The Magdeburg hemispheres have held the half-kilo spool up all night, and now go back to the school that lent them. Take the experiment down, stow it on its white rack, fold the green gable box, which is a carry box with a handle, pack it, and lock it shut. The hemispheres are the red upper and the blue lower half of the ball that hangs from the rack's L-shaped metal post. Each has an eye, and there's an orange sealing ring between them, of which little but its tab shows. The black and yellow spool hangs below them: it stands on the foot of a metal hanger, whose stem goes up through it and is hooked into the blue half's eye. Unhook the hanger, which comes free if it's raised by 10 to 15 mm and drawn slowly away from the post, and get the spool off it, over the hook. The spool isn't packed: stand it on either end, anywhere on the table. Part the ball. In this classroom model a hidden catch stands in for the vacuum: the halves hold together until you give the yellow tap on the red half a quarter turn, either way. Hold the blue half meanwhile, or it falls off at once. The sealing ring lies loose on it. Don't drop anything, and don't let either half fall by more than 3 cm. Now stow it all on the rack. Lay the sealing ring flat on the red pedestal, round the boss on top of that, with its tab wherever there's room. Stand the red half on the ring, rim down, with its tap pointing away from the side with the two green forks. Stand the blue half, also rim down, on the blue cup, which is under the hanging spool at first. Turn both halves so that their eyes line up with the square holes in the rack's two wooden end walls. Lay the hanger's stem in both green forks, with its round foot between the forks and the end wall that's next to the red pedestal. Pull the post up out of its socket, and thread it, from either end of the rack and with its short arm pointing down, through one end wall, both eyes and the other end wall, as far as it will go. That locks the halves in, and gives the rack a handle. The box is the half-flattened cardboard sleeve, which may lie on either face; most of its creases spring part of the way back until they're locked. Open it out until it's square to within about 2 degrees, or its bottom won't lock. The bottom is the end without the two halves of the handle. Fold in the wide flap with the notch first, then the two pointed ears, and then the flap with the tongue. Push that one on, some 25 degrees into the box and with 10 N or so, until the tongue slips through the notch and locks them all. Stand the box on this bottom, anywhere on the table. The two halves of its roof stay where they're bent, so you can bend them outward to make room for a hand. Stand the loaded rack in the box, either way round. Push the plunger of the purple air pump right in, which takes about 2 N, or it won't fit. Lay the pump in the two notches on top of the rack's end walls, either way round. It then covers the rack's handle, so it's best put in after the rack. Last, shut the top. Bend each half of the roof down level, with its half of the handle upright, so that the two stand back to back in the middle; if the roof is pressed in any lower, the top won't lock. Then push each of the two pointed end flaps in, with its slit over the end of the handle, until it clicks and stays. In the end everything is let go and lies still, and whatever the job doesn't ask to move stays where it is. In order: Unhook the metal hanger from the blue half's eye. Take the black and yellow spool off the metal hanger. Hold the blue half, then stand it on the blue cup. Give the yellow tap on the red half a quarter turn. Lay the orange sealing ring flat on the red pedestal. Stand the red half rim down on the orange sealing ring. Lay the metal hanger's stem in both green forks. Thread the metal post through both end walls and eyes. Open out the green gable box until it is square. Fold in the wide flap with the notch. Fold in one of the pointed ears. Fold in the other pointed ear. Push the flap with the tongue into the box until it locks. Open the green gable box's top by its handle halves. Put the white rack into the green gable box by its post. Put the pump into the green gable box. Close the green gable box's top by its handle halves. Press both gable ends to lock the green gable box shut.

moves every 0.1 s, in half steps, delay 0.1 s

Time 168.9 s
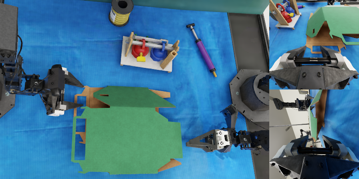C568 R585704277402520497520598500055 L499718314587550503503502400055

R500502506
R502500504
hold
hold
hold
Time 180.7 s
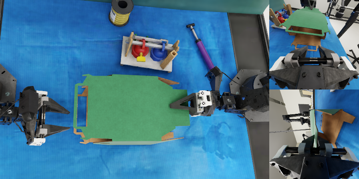C568 R567691303402521497521598502002 L490703290593537504513477404039

R498496502 L498476500422472488500
L498474496422474488500
L500474494420476488500
L500474492421478486500
L502474494421478486500
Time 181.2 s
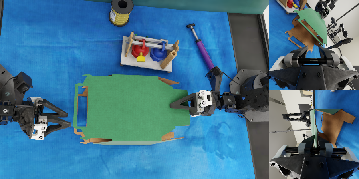C568 R567690303402521497521598502002 L490698289595529503526423442039

L502474492421480486500
L502474492420480488500
L502472490418482488500
L522484509448488491500
L541496530480494495500
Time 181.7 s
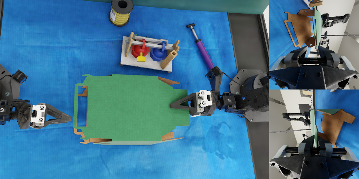C568 R567690303402521497521598502002 L490693288597522502522403498039

L558498545498494498507
L564498539498498498507
L563496529498500498509
L561494525498502498505
L557492517
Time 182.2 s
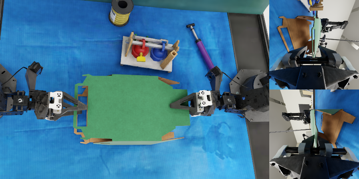C568 R567690303402521497521598502002 L502693297598522504522402500049

L555490513
L550490504
L548490502
L532494500500500498500
L516498501502500500500
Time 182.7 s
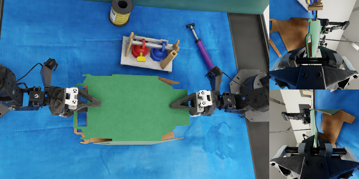C568 R567690303402521497521598502002 L510692299597522504522402501049

L508496498
L508496500
L510494500500500498460
L510492500500500498460
L510492500500500496464
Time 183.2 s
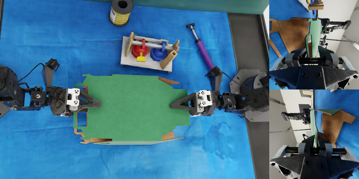C568 R567690303402521497521598502002 L510693299597524503524403500017

L510490500500498496484
L508492500
L506496498
L506496500
L506498500
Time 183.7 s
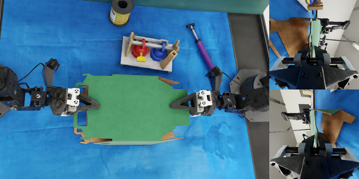C568 R567690303402521497521598502002 L510692299597522503522403500004

L506496498
L506498498
L506498498
L506498500
L506498498
L506498500
L506498500
L506498500
L506498500
L506498500
L506498500
L506498500
R498500500500500500540 L506498500
R500500498500500500540 L506498500
R500500498500500500531
R500500498500500500512
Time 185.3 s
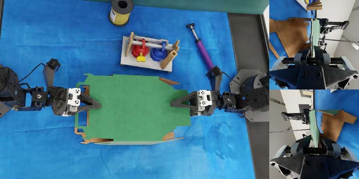C568 R567690304402521498521598502041 L511692299598521504521402500003

hold
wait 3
R502502500
R504504500
R533506490500498498500
R561508479
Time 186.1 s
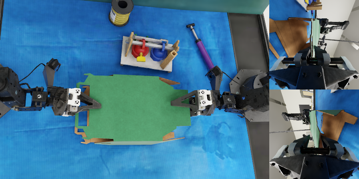C568 R567690304402520498520598501043 L511691299598521504521402500003

R580508470
R581506472
R579502474
R579502476
R549512480530492495494
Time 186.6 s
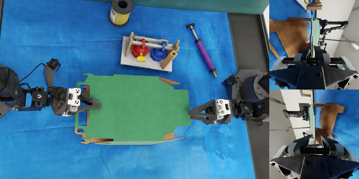C568 R584690296402520496520598501043 L511691299598521504521402500003

R521524483558482493494
R502530490572478494489
R501534484574472494492
R501534482574470494489
R501534482574470494492
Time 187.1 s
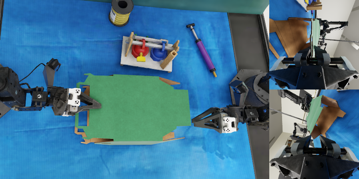C568 R586695291404527490518582554028 L511691299598521504521402500003

R501536482574468494489
R501536482572466496492
R503536484572466496489
R503536484572466498492
R503536484570464497492
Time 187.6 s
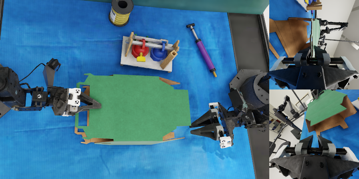C568 R587702286409537483498536593011 L511691299598521504521402500003

R501536484568464499495
R496542490550474498500
R492548492532482500500
R488554497516492499500
R484556501506496500500
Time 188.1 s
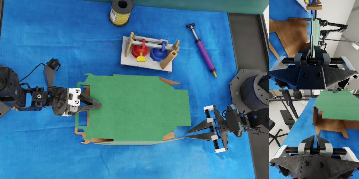C568 R586711283412544480478500597003 L511691299598521504521402500003

R484558503
R486558505
R496540508500502498500
R504520508
R506506508
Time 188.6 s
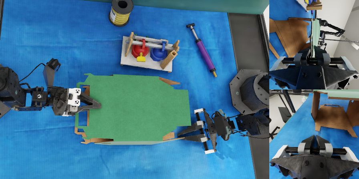C568 R583721283412544480477498597003 L511691299598521504521402500003

R506502506
R506502506
R506504506
R506504506
R506502506
R504502506
R504502504
